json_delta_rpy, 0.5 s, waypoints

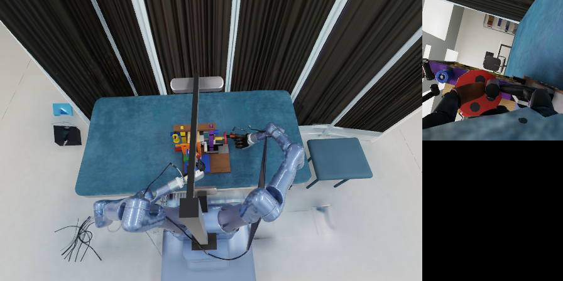R 477 -162 131, 33 94 9, 26 0 -96, 17, tips 3 103 106, -8 119 133, -13 79 74, -29 85 66, -47 88 59. L 314 40 175, 97 0 -26, 0 -100 -1, 19, tips -3 104 109, 14 125 133, 23 76 91, 36 82 75, 55 87 71. Camera -157 -29 1265, 47 -2 -88, -5 -100 -1

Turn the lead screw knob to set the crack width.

{"right": {"position": {"x": -18.8, "y": 1.7, "z": -8.2}, "rotation": {"roll": 0.0, "pitch": 0.2, "yaw": 0.5}, "grip": 0.00, "thumb": {"thumb_x": 0.0, "thumb_y": -0.1, "thumb_z": 0.4}, "index": {"index_x": 0.0, "index_y": -0.2, "index_z": -0.1}, "ring": {"ring_x": 0.1, "ring_y": 0.0, "ring_z": -0.2}, "little": {"little_x": 0.0, "little_y": 0.0, "little_z": -0.1}}, "left": {"position": {"x": -0.1, "y": -0.1, "z": 0.2}, "grip": 0.00, "thumb": {"thumb_x": 0.1, "thumb_y": -0.3, "thumb_z": 0.7}, "index": {"index_x": 0.0, "index_y": -0.6, "index_z": -0.2}, "ring": {"ring_x": 0.0, "ring_y": 0.0, "ring_z": 0.1}}}
